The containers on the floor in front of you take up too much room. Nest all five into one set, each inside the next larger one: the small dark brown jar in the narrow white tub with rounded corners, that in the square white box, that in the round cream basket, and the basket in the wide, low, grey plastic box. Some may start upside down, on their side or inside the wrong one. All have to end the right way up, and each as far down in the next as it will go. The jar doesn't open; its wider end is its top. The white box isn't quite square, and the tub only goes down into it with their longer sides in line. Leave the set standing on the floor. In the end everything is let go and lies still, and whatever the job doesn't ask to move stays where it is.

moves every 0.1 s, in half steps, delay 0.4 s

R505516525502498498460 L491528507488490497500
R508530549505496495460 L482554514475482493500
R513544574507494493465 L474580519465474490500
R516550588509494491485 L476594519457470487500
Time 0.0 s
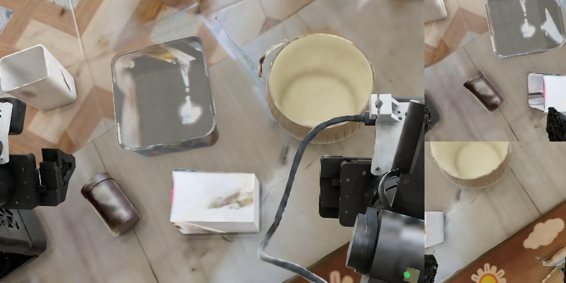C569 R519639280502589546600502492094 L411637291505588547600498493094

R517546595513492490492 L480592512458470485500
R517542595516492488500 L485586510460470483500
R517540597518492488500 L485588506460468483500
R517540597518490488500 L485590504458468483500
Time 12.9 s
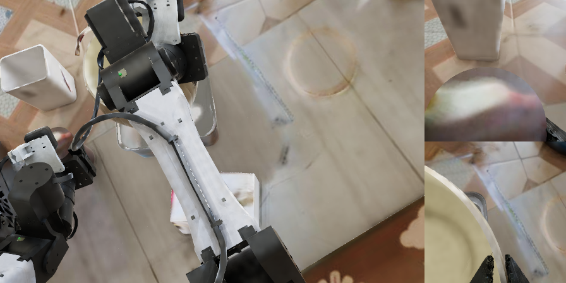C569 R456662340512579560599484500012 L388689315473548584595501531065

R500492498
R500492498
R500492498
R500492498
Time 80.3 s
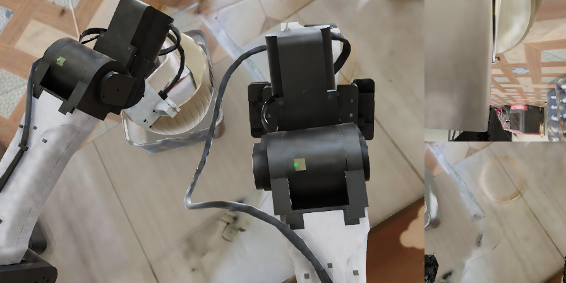C569 R502642307505582556600499493093 L424654334457572554427508432003

L502554516482502500498
L502554516482504500498
L502552516482504500498
L502554516482504500498
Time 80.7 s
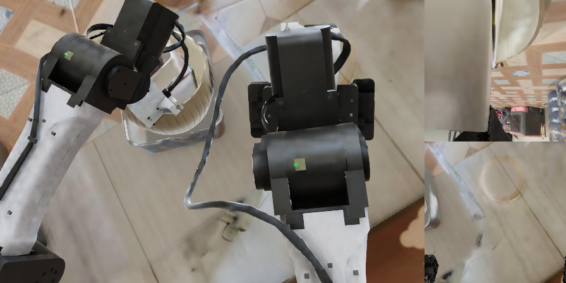C569 R502642307505582556600499493093 L425657335457573552427505432003

L504556519482504500498
L502554516482502500498
L502554516482502500498
L500554516482502500498
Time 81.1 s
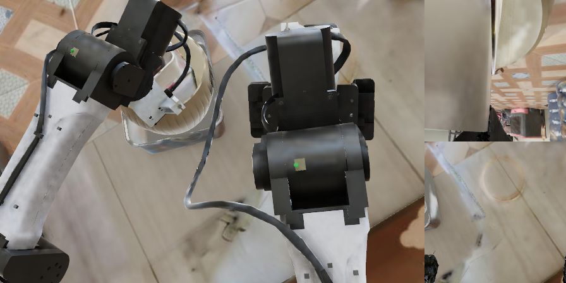C569 R502642307505582556600499493093 L425659336457574551427504432003

L500556514484502500498
L502556514484502498498
L500554514484502498498
L500552514484502498498
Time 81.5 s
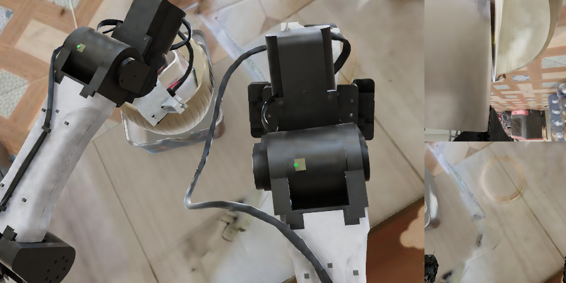C569 R502642307505582556600499493093 L425661337456575549426501432003

L500550514484502498498
L503548512486502498498
L503544512486502498498
L501542512488502499498
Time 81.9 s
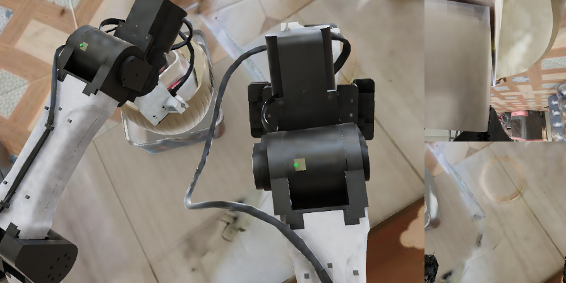C569 R502642307505582556600499493093 L425663337456576548427500432003

L501538510488502499498
L499524506492502499498
L502510502
hold
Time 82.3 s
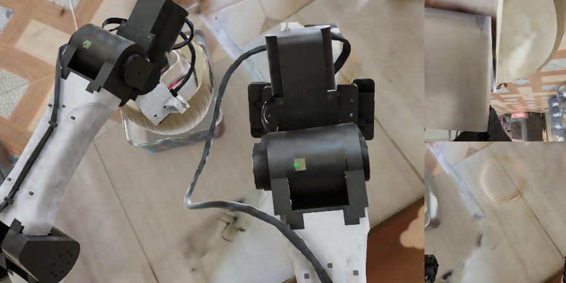C569 R502642307505582556600499493093 L425665338456577547426499432003

L502494500
L502494500
L502494500
L506498503
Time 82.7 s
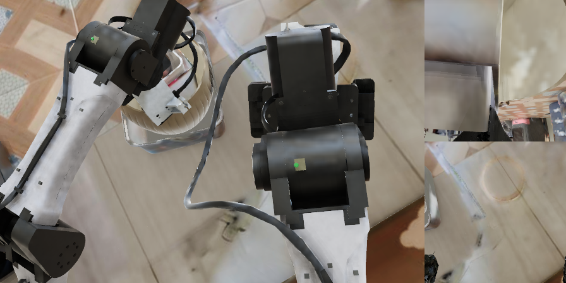C569 R502642307505582556600499493093 L425669339456579543426496433003

L510500503
L510506503
L510514503
L508522501
L508526501
L508530501
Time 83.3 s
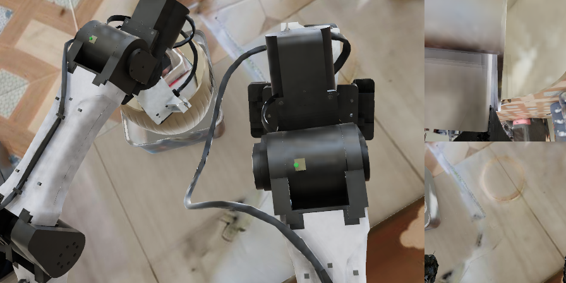C569 R502642307505582556600499493093 L425668339457579544426497433003

L506536499
L506530501
L508520501
L508512501
L506512501
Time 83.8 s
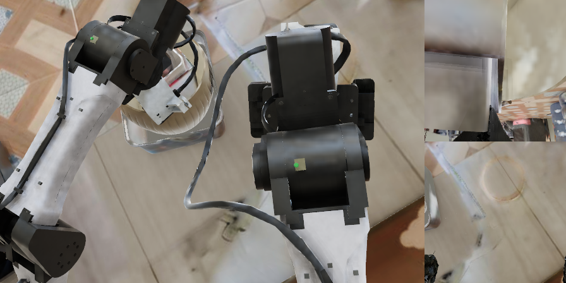C569 R502642307505582556600499493093 L425669339457579544426497433003

L504510500
L504512500
L504508498
L500500500500500500498
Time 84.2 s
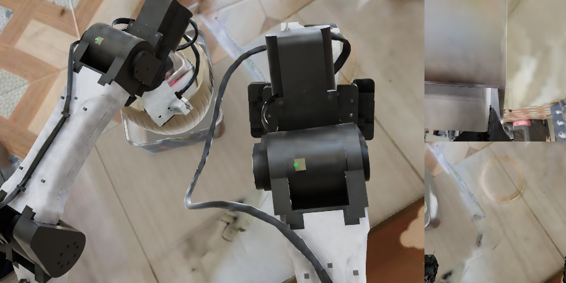C569 R502642307505582556600499493093 L425671339457579543426495433003

L500500500
hold
hold
hold
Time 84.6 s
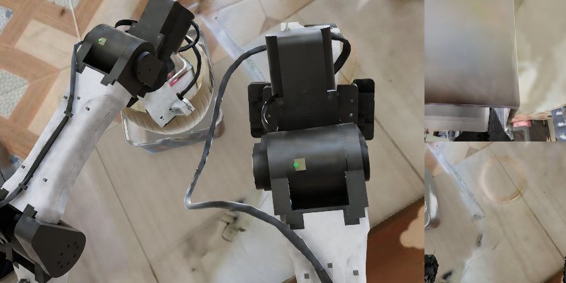C569 R502642307505582556600499493093 L426673339457579542426495433003

L500496500
L500496500
L498494498
L498496498
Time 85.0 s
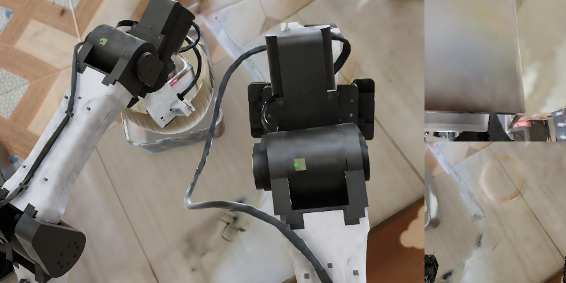C569 R502642307505582556600499493093 L426673339457580542426495433003

L498496500500500500514
L500496500500500500510
L500478500502500500507
L498460498502500500500
L495432491508500497500
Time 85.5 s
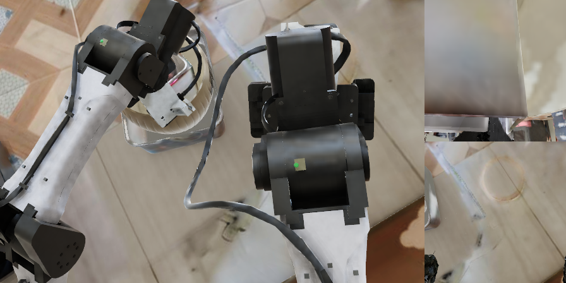C569 R502642307505582556600499493093 L426674340457579543426495433004

L492418485510500497500
L479432455506494487500
L472428434507486473500
L468438418505482460500
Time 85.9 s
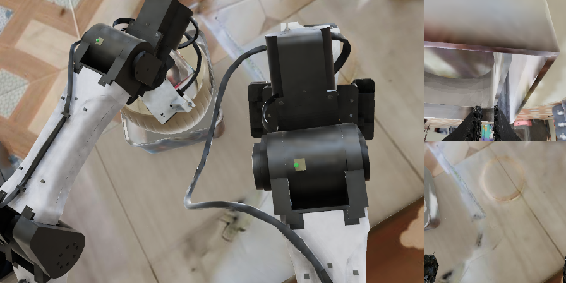C569 R502642307505582556600499493093 L426671341458579545426498433012

L479454421504480448500
L484478432501478444500
L489496438497476441500
L497500445495480443500
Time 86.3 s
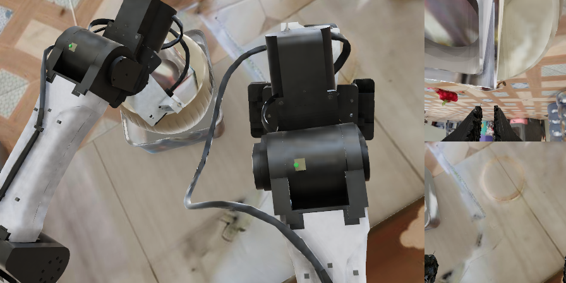C569 R502642307505582556600499493093 L424661335461579547428506431012

L504496450496482447500
L512494469499490460500
L515496476498492466500
L513500479498494468500
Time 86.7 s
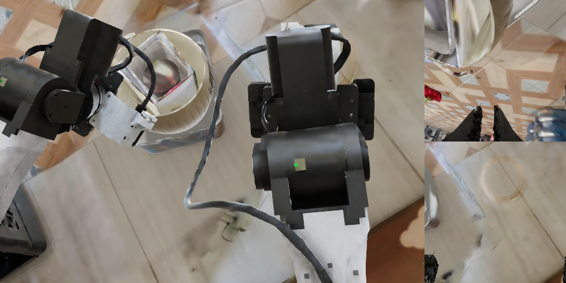C569 R502642307505582556600499493093 L417655322474585545440522423012

L510502483497494473500
L508496483499494474500
L510492483501496474500
L508494483499496476500
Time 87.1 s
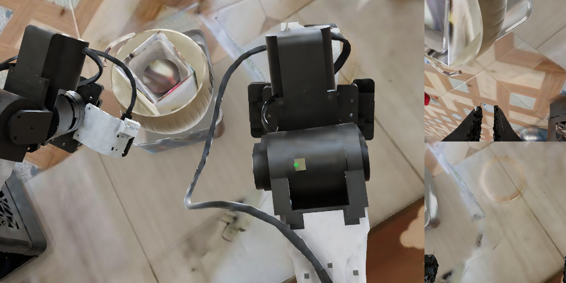C569 R502642307505582556600499493093 L416654316485589543450531419012

L508494483499496476500
L510494485499496476500
L510496483499496476500
L510494487499498478500
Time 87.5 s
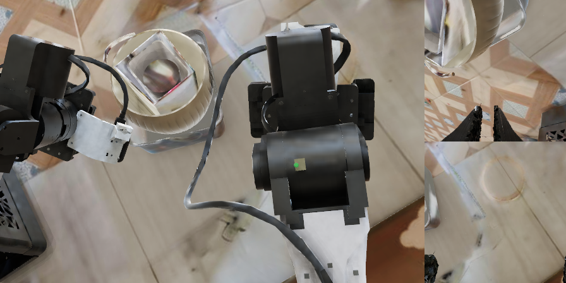C569 R502642307505582556600499493093 L415654313490590542456534417012

L513494492500500482500
L514496498500500484500
L516500500500502486500
L514500502499502488500
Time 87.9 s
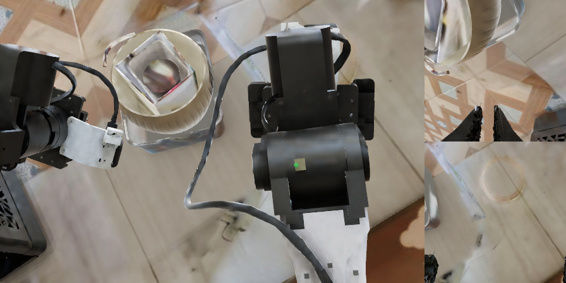C569 R502642307505582556600499493093 L414653310494591542461537416012

L514498502499502490500
L512498501499502490500
L512496501501502490500
L508496501501502494500
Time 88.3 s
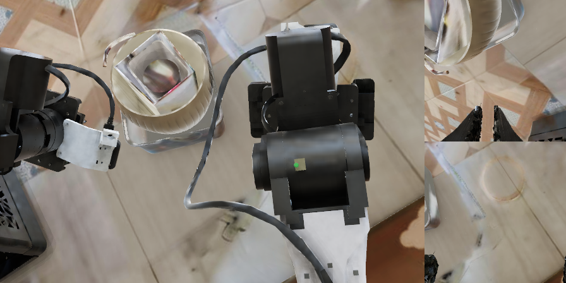C569 R502642307505582556600499493093 L414653309497591542463538415012

L506498501
hold
hold
hold
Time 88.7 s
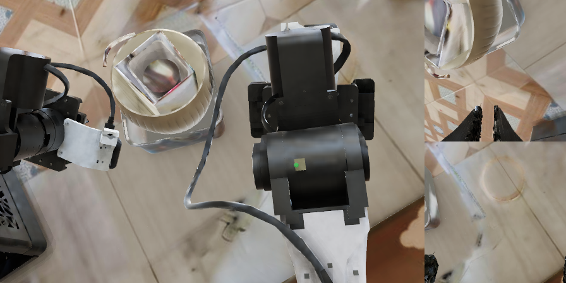C569 R502642307505582556600499493093 L415653309500591542464539415012

hold
L498500500500500500540
L498500500500500500540
L500500500500500500540
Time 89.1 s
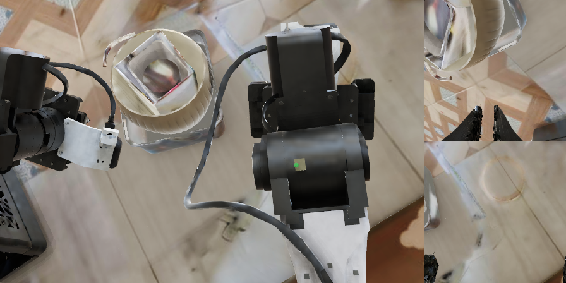C569 R502642307505582556600499493093 L416653309501591542464540416012

L500500500500500500540
L500500500500500500533
L500500500500500500514
hold
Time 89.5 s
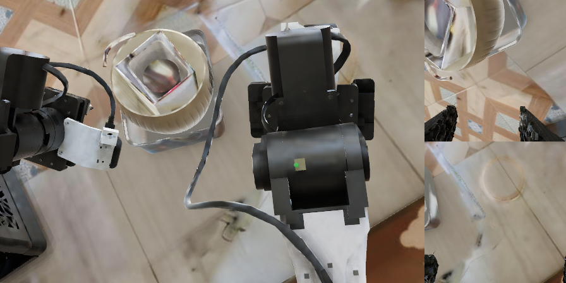C569 R502642307505582556600499493093 L416653309501591542464540416056

hold
hold
hold
hold
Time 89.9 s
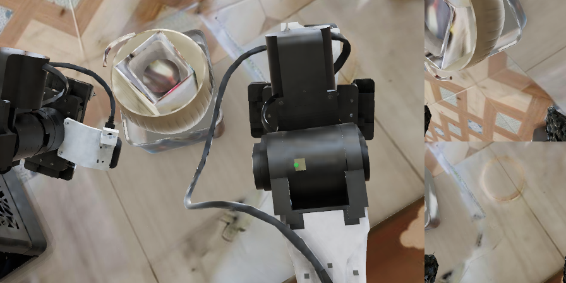C569 R502642307505582556600499493093 L416653309501591542464540416093

hold
hold
hold
hold
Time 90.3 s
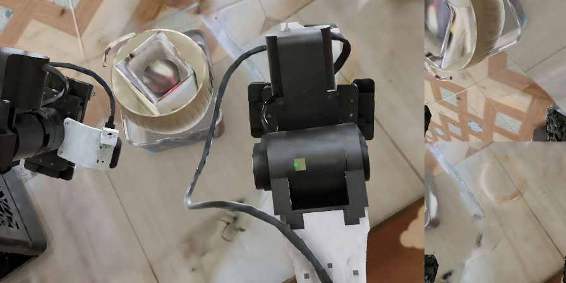C569 R502642307505582556600499493093 L416653309501591542464540416093

hold
hold
hold
hold
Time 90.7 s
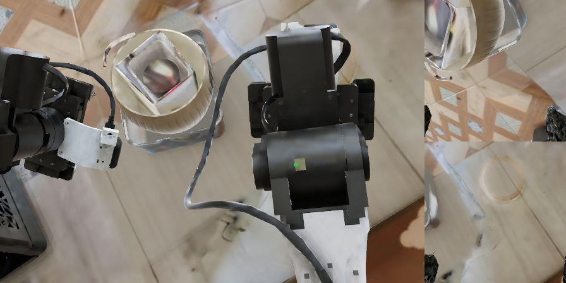C569 R502642307505582556600499493093 L416653309501591542464540416093

hold
hold
hold
hold
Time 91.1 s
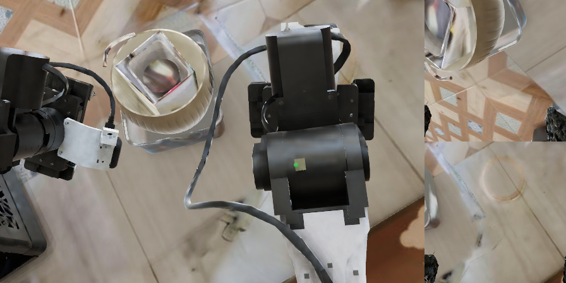C569 R502642307505582556600499493093 L416653309501591542464540416093

done
